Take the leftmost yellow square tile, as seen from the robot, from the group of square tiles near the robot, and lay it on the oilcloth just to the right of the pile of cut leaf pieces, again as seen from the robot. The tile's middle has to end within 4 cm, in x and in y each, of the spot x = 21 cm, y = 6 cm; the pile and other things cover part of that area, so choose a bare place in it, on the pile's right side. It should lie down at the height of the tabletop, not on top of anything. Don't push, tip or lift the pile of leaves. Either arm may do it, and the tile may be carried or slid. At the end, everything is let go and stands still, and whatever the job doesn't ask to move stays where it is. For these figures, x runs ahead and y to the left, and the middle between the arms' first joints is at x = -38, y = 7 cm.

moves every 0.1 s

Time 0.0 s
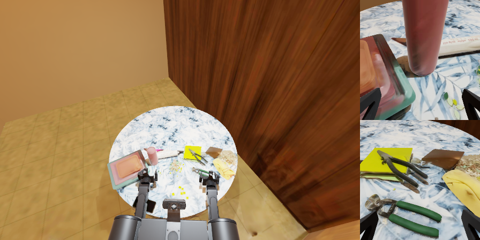C546 R548789384503536593600501496099e555786264 L434787390503535594600500497099e418785270

L510500493496506503494
L518497487492513506494
L523493484493516508489
L520492483494516508493
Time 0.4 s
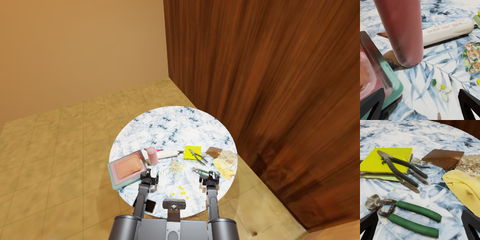C546 R548789384503536593600501496099e555786264 L439788386512544589598506483090e414784270

L523496482492516508491
L523496483492516508494
L524495483493517507490
L523496484493516508494
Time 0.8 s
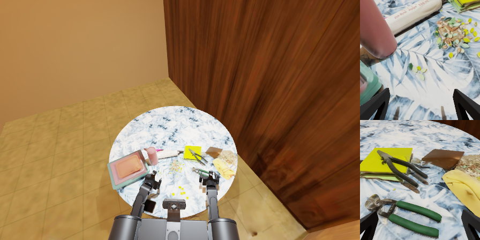C546 R548789384503536593600501496099e555786264 L450790377527560575590512458076e406781272

L523497484492516508491
L525495487493517507494
L523495488494516507490
L522499486493516507494
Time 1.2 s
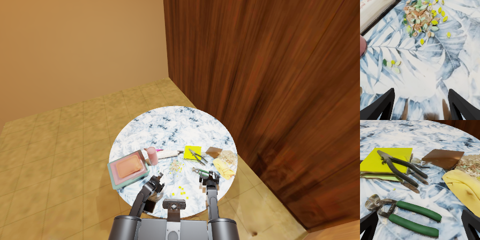C546 R548789384503536593600501496099e555786264 L459791369536573559576514437063e402780278

L523501485493517508490
L521502487493517508494
L521503487492516507491
L520507487492515508494
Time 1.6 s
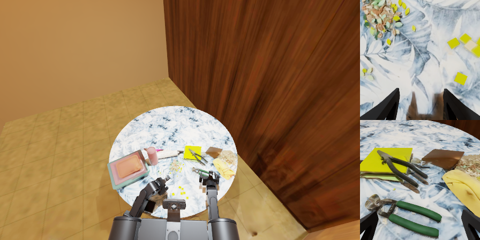C546 R548789384503536593600501496099e555786264 L469792362539582541558513419051e400778286

L520511486491516508493
L519514486490516508500e491489534
L517515489491515508500e489486537
L511517490492514510500
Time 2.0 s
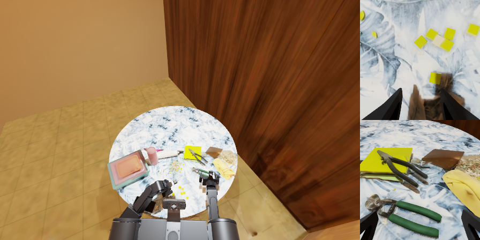C546 R548789384503536593600501496099e555786264 L477796356539589524539508408046e399776296

L506514494494509507500
L506513495494508504500e492488524
L505513496494507504500e489484528
L498513500496507507500
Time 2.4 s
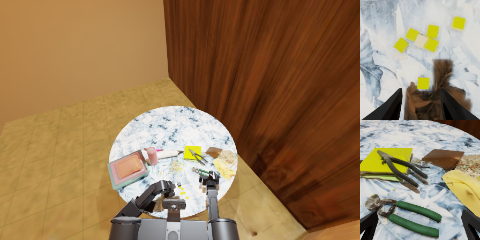C546 R548789384503536593600501496099e555786264 L481801352535593512525503403046e398772306

L497512499496505505500
L500511498496504504500e492487520
L500508499497502503500e490484522
L493507503500502504500
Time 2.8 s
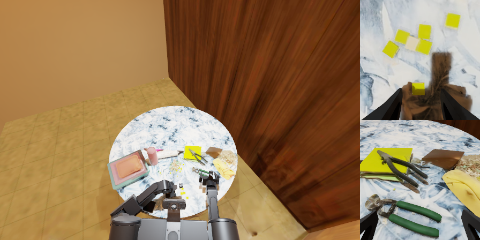C546 R548789384503536593600501496099e555786264 L482803351532594507519501402046e397768312

L492510502
L494512501
L494509501e491488511
L494506501e491488511
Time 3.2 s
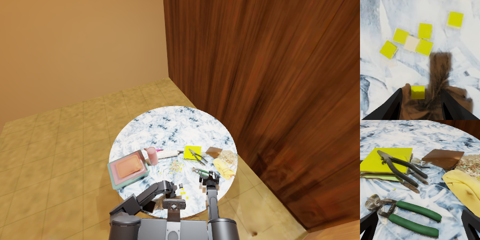C546 R548789384503536593600501496099e555786264 L483806351533594506520500402046e396767314

L491503502500500503500
L494501503
L495501502
L495501502
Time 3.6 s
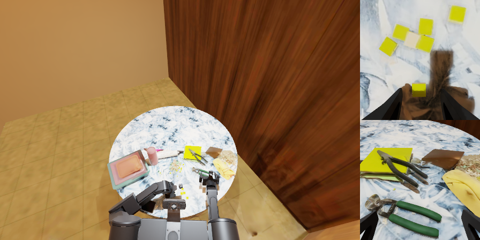C546 R548789384503536593600501496099e555786264 L482806351531595506519500402046e395765315

L496501502
L497500502
L498500502
hold
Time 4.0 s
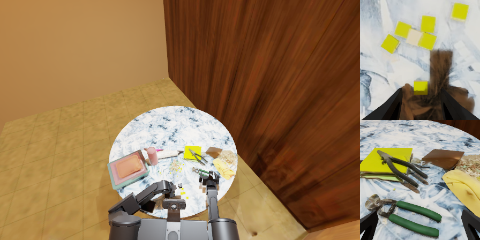C546 R548789384503536593600501496099e555786264 L481806351531595506520500402046e394765315

hold
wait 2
L499503500
L499506500500498500500
L499506499
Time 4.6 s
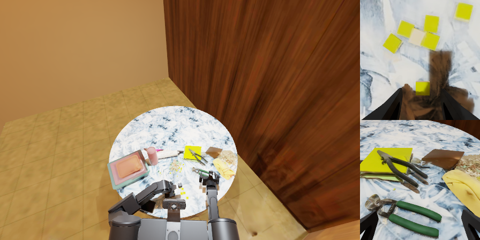C546 R548789384503536593600501496099e555786264 L481807352531595507521500402046e394765315

L499507498e496494505
L500508500e496492508
L497509498
L500507501
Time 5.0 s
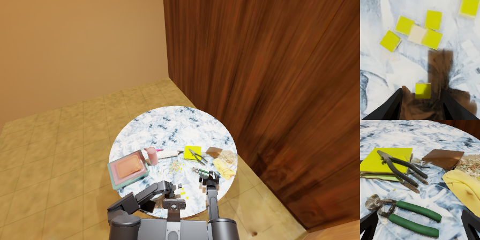C546 R548789384503536593600501496099e555786264 L480809352531595507522500402046e393763317

L501508498
L500508498
L501508497e499497505
L500500500
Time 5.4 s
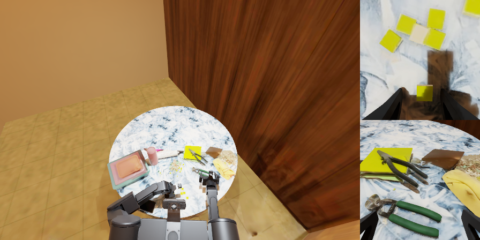C546 R548789384503536593600501496099e555786264 L480811352531595507522500402046e393762318

L500500500500500500500
hold
hold
hold
hold
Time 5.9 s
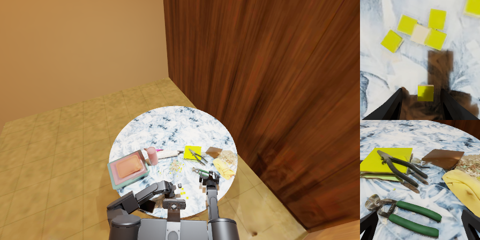C546 R548789384503536593600501496099e555786264 L480811353531595507522500403046e393762319

L500501499500500500466
L500500499500500500466
L500500500500500500480
hold
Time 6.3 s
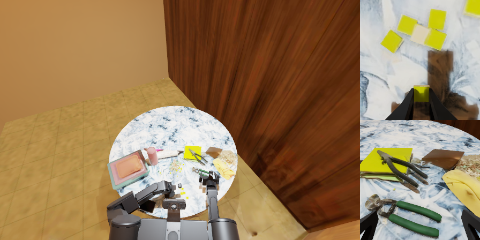C546 R548789384503536593600501496099e555786264 L480811353531595507522500403017e393762319

L500500500500500500495
L500500500500500500495
L500494500500500500505
L500488500
L501480500
L503473501
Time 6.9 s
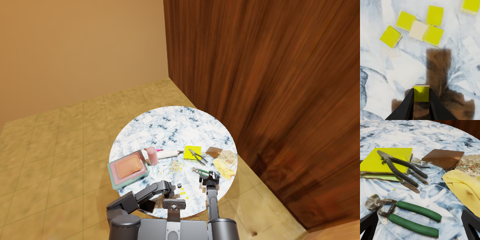C546 R548789384503536593600501496099e555786264 L479808352530595506523499403017e392761319

L505477503502501498500e496490510
L504486503502501498500e497492508
L501495500
L503497496
